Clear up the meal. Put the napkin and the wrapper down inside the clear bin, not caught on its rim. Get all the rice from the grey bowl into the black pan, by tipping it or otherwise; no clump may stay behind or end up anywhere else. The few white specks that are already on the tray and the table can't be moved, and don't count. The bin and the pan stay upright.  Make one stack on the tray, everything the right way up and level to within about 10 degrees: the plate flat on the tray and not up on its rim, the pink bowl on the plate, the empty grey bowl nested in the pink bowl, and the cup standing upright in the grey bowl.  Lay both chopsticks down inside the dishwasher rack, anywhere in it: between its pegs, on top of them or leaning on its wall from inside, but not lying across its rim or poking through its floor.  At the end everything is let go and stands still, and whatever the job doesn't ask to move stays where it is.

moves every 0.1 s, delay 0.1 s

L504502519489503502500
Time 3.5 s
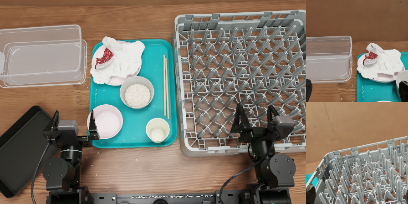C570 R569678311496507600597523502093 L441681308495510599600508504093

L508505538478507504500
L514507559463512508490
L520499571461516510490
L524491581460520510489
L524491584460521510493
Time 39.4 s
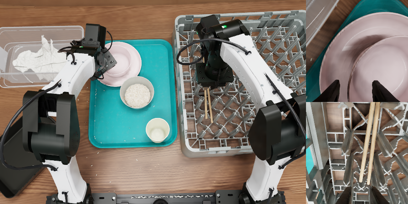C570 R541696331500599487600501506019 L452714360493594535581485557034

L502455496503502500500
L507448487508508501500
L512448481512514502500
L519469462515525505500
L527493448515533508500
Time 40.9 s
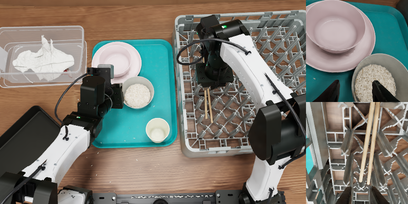C570 R541696331500599487600501506019 L467701337520567572598484489034

L503521488495504502500
L503522488494504502500
L503518490495503502500
L502510494497502501500
L501505497
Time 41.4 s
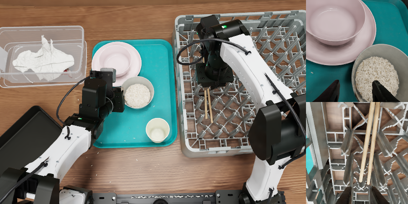C570 R541696331500599487600501506019 L467705335521570568598485486034

L500502499
hold
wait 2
L501509505
L503518510
L504525513
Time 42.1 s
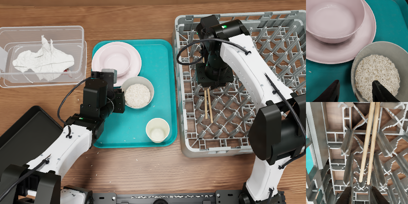C570 R541696331500599487600501506019 L468707336521570568598485486034

L504527513
L504523512
L503518510
L502507508
L502499507
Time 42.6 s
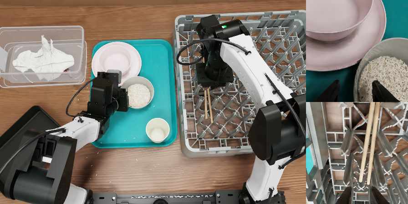C570 R541696331500599487600501506019 L469719339521572566598485485034

L501495507503499499493
L501495507503499499493
L501496506502499499486
L500497505501499500486
L500497504501499500487
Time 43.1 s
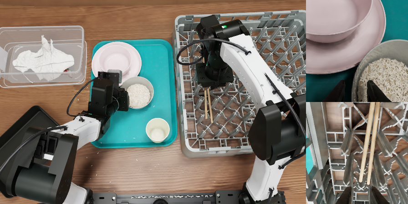C570 R541696331500599487600501506019 L470719340521571567598485485019

L499497505501499500490
L499497504501499500492
L499498503501499500495
L499498503501499500495
L499499502500499500495
